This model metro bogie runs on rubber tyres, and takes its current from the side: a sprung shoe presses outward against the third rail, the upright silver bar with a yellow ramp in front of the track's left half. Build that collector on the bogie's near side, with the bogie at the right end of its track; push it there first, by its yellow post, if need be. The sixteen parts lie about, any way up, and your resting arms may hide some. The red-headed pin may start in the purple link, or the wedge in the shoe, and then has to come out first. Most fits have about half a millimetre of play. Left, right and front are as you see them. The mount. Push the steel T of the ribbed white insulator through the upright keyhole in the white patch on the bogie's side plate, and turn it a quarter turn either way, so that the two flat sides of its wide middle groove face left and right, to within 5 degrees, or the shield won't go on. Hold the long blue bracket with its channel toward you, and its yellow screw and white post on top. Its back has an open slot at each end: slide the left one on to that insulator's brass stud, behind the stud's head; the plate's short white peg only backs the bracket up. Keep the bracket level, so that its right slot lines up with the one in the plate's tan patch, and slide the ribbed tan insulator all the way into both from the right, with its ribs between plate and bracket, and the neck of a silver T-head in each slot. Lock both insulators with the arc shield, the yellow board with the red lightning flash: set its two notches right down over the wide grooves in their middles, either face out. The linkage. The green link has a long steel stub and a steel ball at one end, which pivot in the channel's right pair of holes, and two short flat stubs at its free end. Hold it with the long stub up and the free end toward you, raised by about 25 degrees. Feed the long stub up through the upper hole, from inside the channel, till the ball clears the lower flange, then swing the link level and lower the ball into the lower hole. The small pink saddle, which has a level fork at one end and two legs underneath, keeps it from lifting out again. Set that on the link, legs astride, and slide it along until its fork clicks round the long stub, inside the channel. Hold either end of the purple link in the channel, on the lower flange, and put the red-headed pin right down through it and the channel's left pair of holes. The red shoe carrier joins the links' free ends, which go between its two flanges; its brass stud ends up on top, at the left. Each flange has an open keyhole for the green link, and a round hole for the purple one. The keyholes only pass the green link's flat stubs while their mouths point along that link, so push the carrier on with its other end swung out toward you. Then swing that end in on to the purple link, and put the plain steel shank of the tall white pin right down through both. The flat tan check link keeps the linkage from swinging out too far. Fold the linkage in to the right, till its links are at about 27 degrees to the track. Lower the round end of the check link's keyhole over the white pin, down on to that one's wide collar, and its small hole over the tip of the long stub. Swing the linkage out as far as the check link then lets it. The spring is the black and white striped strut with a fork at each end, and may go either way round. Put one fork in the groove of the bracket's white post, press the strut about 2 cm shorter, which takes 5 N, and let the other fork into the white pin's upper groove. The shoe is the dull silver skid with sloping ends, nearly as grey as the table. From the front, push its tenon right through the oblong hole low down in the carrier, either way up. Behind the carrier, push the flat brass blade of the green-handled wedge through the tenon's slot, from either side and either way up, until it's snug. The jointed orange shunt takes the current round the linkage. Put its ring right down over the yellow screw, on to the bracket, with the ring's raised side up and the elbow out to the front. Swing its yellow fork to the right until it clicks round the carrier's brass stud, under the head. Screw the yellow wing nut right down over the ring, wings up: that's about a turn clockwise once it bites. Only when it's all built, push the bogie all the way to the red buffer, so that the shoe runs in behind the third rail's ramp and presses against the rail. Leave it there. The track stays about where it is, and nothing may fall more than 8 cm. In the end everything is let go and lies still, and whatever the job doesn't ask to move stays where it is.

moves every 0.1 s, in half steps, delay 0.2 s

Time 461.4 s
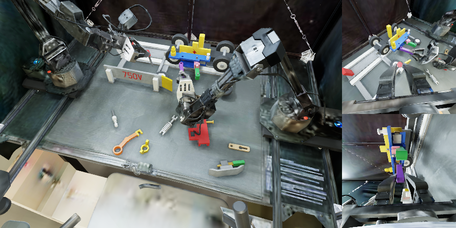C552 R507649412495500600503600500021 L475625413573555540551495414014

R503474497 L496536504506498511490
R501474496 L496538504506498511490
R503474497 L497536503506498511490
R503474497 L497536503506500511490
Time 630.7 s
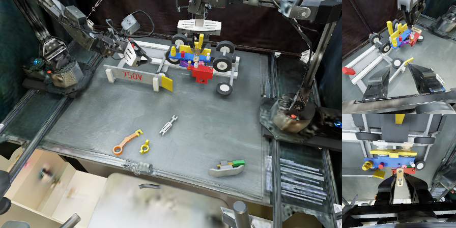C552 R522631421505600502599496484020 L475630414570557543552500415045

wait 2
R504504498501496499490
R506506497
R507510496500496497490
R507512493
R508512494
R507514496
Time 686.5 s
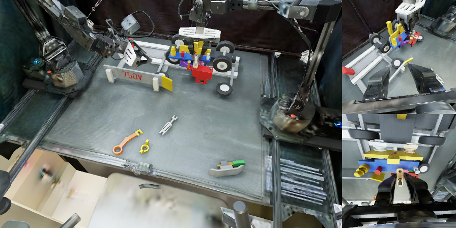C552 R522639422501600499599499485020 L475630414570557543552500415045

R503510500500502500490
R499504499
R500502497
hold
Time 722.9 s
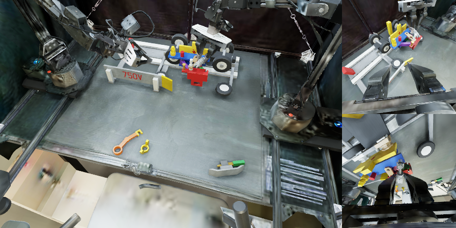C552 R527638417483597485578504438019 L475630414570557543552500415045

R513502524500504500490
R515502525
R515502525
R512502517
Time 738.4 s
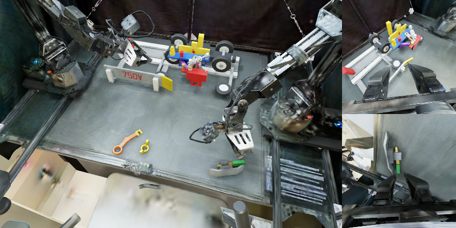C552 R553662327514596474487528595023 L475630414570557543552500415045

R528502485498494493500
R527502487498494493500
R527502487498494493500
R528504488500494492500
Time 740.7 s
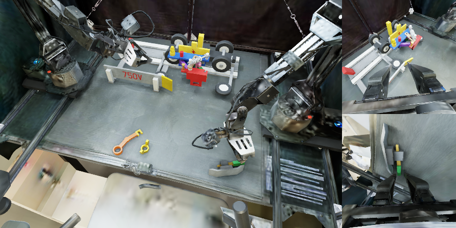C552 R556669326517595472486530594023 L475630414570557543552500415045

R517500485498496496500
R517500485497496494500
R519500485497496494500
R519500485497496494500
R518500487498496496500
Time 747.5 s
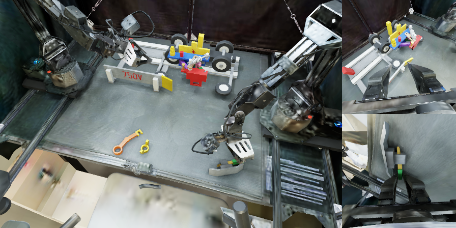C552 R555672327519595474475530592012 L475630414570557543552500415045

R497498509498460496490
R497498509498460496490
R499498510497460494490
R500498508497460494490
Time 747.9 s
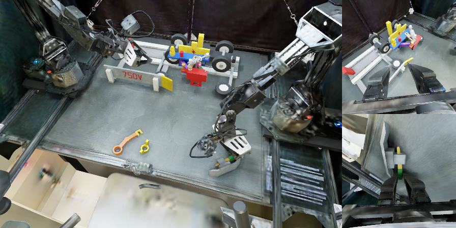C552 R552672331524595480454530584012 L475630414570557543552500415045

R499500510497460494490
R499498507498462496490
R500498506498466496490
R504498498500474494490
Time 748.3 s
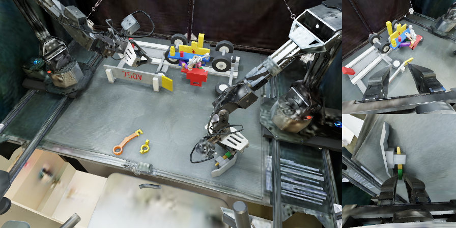C552 R549672335529595486435530570012 L475630414570557543552500415045

R504498498498476496490
R504496498497474494490
R506498500497474494490
R511500494498482493490
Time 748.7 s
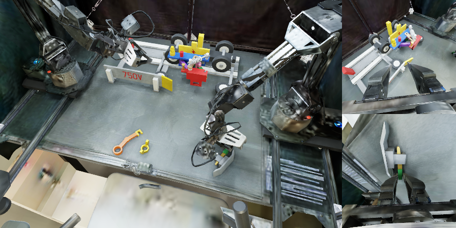C552 R547671337530595490427530561012 L475630414570557543552500415045

R518500487498490493490
R518500484498494493490
R518500484498496493490
R518498484498496493490
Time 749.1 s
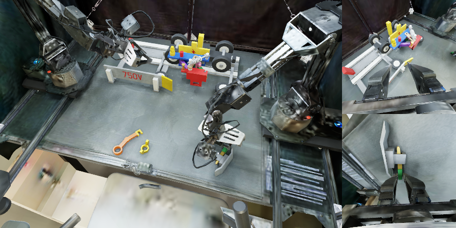C552 R547672339531595492423530557012 L475630414570557543552500415045

R518500484498496496490
R518500484498496496490
R518498484498496493490
R518498484498496493490
R518498484497496494490
R517500485498496496490
R518500484498496496490
R518500484498494496490
R518498484498496493490
R518498484498496493490
R522496491498496496490
R527492495
R533492501497496497490
R536494506498496496490
R536498506497496494490
R534496505497496494490
R534496505497496494490
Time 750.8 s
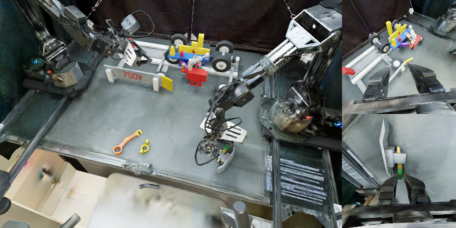C552 R549671342531595492423530556012 L475630414570557543552500415045

R536498506497496494490
R536498506498496496490
R534496502
R531496499497496494490
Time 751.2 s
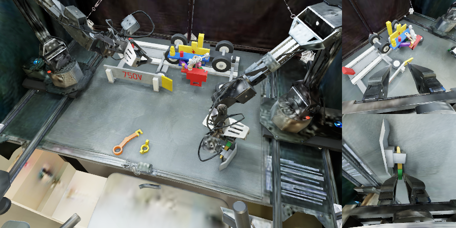C552 R552671345531595492423530556012 L475630414570557543552500415045

R530498498497498494490
R530498501498498493490
R530498498498498493490
R525500494498496493490
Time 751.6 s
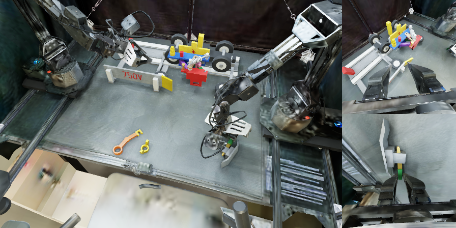C552 R553671347530595492423529557012 L475630414570557543552500415045

R522502491498496493490
R521502487498496493490
R521502487498496493490
R522502488498496493490
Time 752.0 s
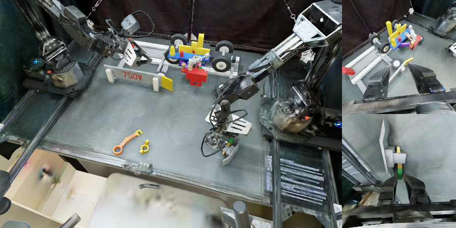C552 R553671348530595492423529556012 L475630414570557543552500415045

R522502488498496493490
R522502485498496493490
R522502485497496492490
R524502487497496492490
R522500485498496493490
R524502487497498492490
R524500487498498493490
R524502487498498493490
R524502487498498490490
R522500485498496493490
R524498487498500493490
R525498485498504493490
R526500484500506492490
R525500482500508492490
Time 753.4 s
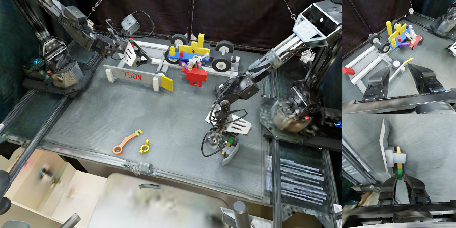C552 R554671348531595492423529557012 L475630414570557543552500415045

R527500487498506493490
R529500489498502493490
R530500492498500493490
R528500494498500493490
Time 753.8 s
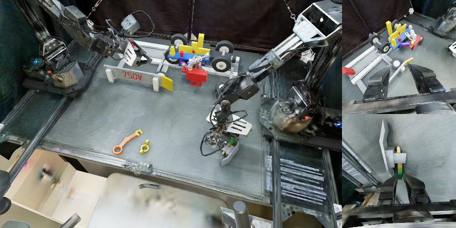C552 R555671348531595491426530561012 L475630414570557543552500415045

R531500496498498493490
R530500498498498493490
R530500498497498494490
R530500498497498494490
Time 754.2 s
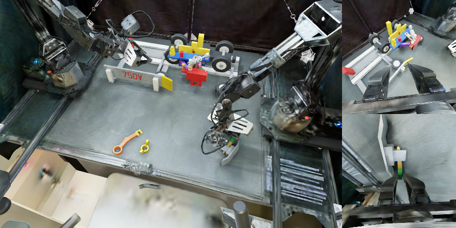C552 R556671349531595491427530562012 L475630414570557543552500415045

R527500495498496493490
R522502491500496492490
R522502488498496493490
R522502488498496493490
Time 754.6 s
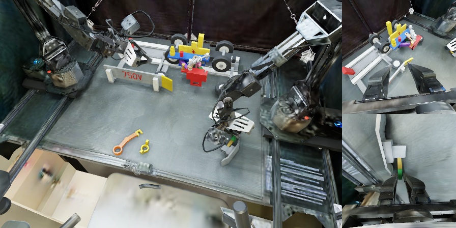C552 R557672350531595491427529562012 L475630414570557543552500415045

R521502487498496493490
R522502488498496493490
R522502488498496493490
R522502488498496493490
R524500487497498492490
R521500487498498493490
R524500487497498492490
R522502485498496493490
R521502487498496493490
R524502487498496493490
R522500488498496493490
R524500487497496492490
R530500492497496492490
R532498498498496493490
R535498503498498493490
R537500505498498493490
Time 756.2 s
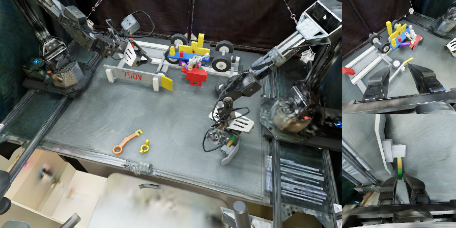C552 R557672351531595491427529562012 L475630414570557543552500415045

R535500503498496493490
R534500502498496493490
R530500498498496493490
R530500498498496493490
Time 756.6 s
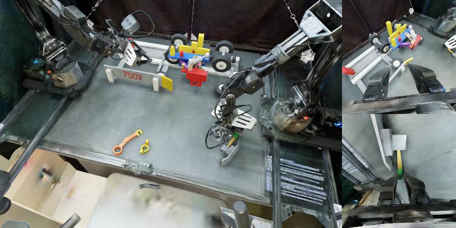C552 R560672354531595491427529562012 L475630414570557543552500415045

R530500498497496494490
R530500498497498494490
R527502495498498493490
R522502491498496493490
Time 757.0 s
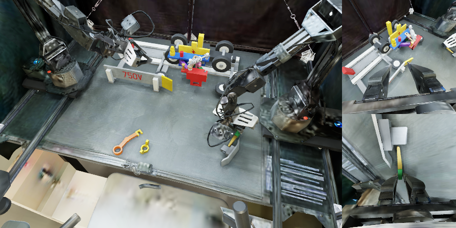C552 R561671355531595491427529562012 L475630414570557543552500415045

R521502487497496492490
R521502487497496492490
R522502488497496492490
R521502487497498492490
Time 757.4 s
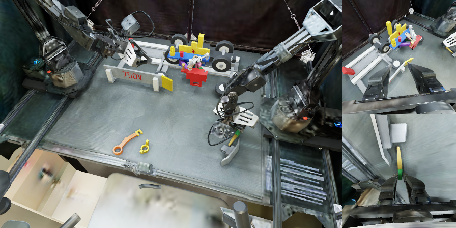C552 R561672356531595491427529562012 L475630414570557543552500415045

R522502488497498492490
R521502487498498493490
R521502487498496493490
R521502487497496492490
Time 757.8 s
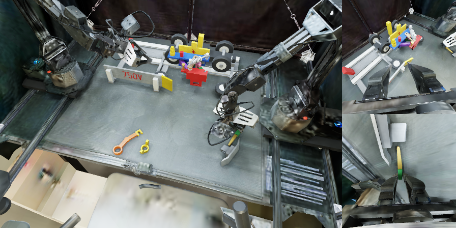C552 R561672356530595491427529562012 L475630414570557543552500415045

R522502485497498492490
R522502485497498492490
R522502485497498492490
R522502485498496493490
R522502485497496492490
R518486490497496494490
R515472493497496497490
R496468493500496503490
R481476491506494506490
R460490490509494508490
R446500487510494510490
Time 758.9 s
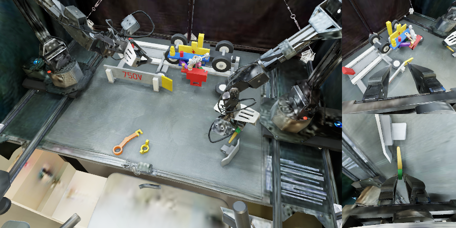C552 R559668357527596493426526562012 L475630414570557543552500415045

R439504486512494511490
R436504486513494512490
R439502483512494514490
R447504483510496512490
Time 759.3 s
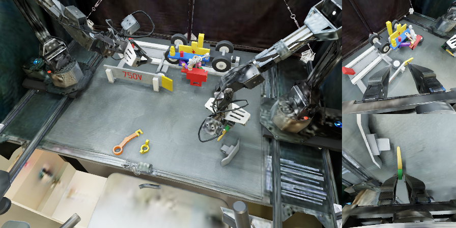C552 R547667359518598501424513563012 L475630414570557543552500415045

R467504482507496507490
R477506481504494504490
R480508481504494504490
R487508479
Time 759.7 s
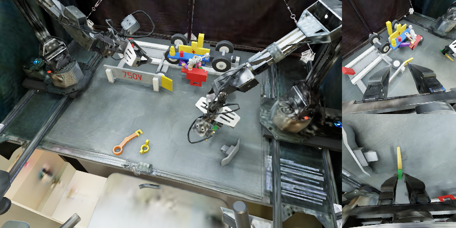C552 R539668359510599507423503563012 L475630414570557543552500415045

R500514480
R512518481500496494490
R517518483500496494490
R518520481500498494490
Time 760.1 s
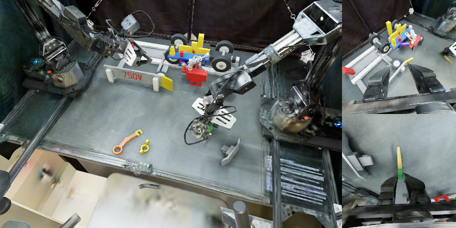C552 R535669359507599509422500563012 L475630414570557543552500415045

R521524481498498493490
R524522481500496492490
R521512484498498493490
R518504487500500494490
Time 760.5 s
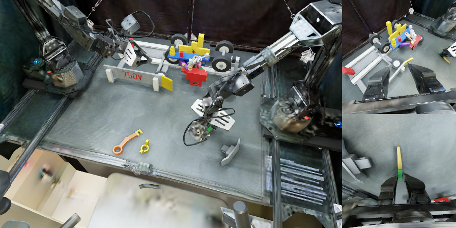C552 R535671359507599509422500563012 L475630414570557543552500415045

R518504487
R520504488
R519504485498498493490
R518504484497498494490
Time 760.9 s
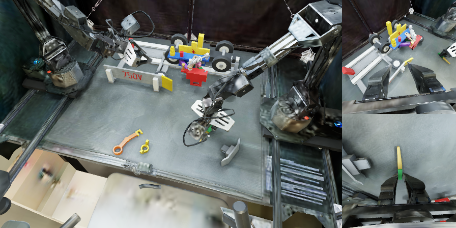C552 R535672360507599510423499563012 L475630414570557543552500415045

R518504484
R519504485
R518502487
R519502485
R519502485
R518502484500498494490
R519502485500498494490
R518502484
R518504484498498496490
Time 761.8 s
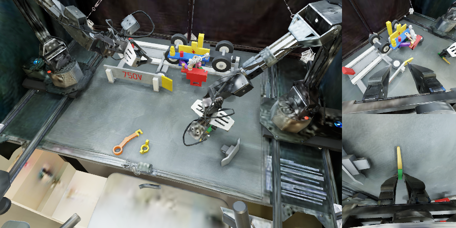C552 R535672360507599509423499564012 L475630414570557543552500415045

R519504485498498493490
R521502484498498493490
R521502484498498493490
R518504484
R517504483
R518504481
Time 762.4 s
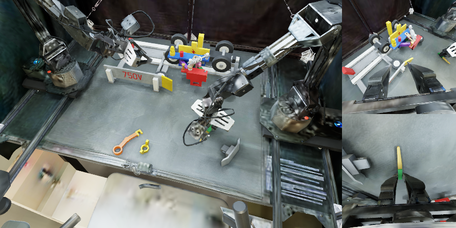C552 R535672360507599509423499564012 L475630414570557543552500415045

R517502483
R518504484
R512500478498496496490
R506496473497494497490
R506496473497494497527
R508496474497494497527
R509498476497494497521
R509498479497496497500
R509498479
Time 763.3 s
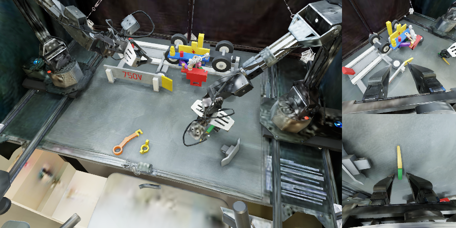C552 R535671359507599509423499563037 L475630414570557543552500415045

R508498477
R509498479
R506484476
R505470474499494499500
R505456474
R504450473
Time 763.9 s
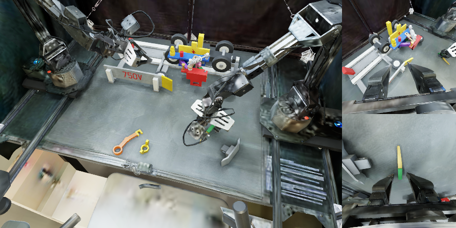C552 R534669359507599509423499563037 L475630414570557543552500415045

R506454473
R506460473496496499500
R511476477497496497500
R514492483497498494500
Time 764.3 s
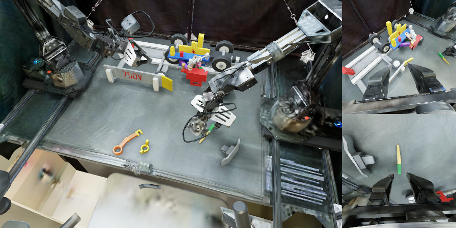C552 R534662359506599510423499563037 L475630414570557543552500415045

R518502487498498493500
R520504488498498493500
R518504487498498493500
R515504487497498494500
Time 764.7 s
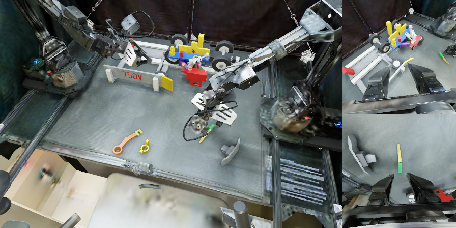C552 R535662359507599509423499564037 L475630414570557543552500415045

R517502485497498494500
R515504484497498494500
R515502484498498496500
R517504483500496494500
R517504483500496494500
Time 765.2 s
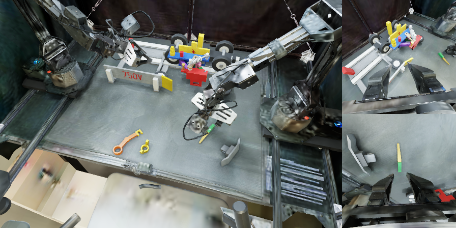C552 R535662359507599509423500564037 L475630414570557543552500415045

R518504484498498493500
R517502483497498494500
R515504481497498494500
R517504483497498494500
R515502481498496496500
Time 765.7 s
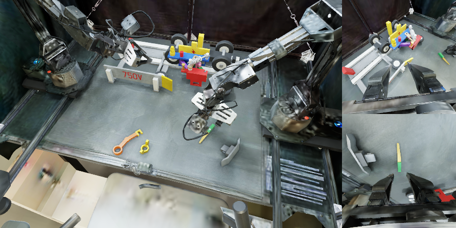C552 R535662359507599509423500564037 L475630414570557543552500415045

R517502483498496496500
R534500494490494488483
R554498504481492479483
R581488508461488471491
R601480505443484467500
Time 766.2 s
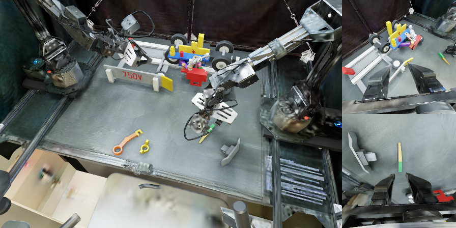C552 R539661361512599503420508560022 L475630414570557543552500415045

R597478491430484478500
R590482478426486485500
R573494461422488498500
R564506450419490503500
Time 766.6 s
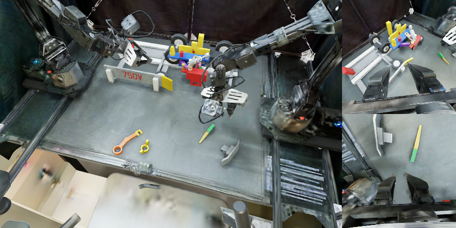C552 R551658364523593473417533545021 L475630414570557543552500415045

R548516444421496516500
R535520443423502526500
R520518444434510534500
R504514446446518540500
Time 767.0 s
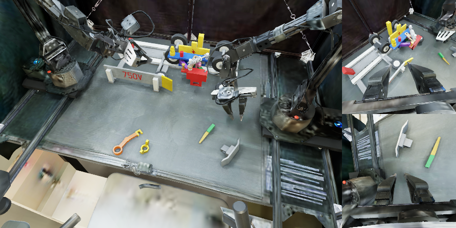C552 R559661359512573433409535522021 L475630414570557543552500415045

R504520438464512524500
R507524429479506508500
R504512446489500500500
R502496466493500502500
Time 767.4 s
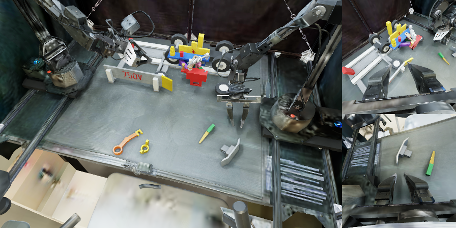C552 R557666353495562422405522524021 L475630414570557543552500415045

R504490479492500500500
R507492479493500499500
R511494477491498497500
R512492476490498496500
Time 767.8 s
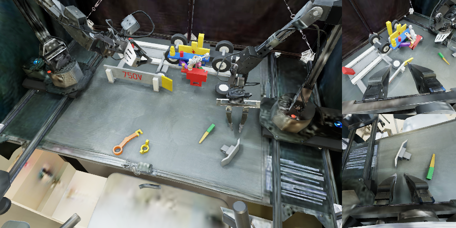C552 R556666353493563422405520525021 L475630414570557543552500415045

R512492476493498496500
R512492476491498495500
R514494474491496495500
R514494474490498496500
